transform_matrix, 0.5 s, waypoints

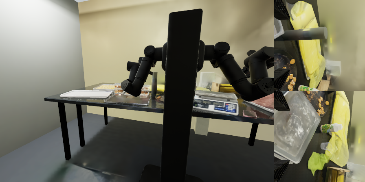R 269 -440 287, 75 33 -57, 38 -92 -3, 105. L 373 331 291, 93 -26 -26, -28 -96 -1, 105. Camera -950 10 391, 93 32 -21, 32 -95 1
right matrix: 0.533 0.383 0.755 0.269 0.196 -0.924 0.330 -0.440 0.823 -0.027 -0.567 0.287; gripper: 0.105
left matrix: 0.251 -0.278 0.927 0.373 -0.086 -0.961 -0.264 0.331 0.964 -0.013 -0.265 0.291; gripper: 0.105

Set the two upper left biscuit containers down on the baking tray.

left matrix: 0.237 -0.190 0.953 0.349 -0.056 -0.982 -0.182 0.372 0.970 -0.010 -0.243 0.268
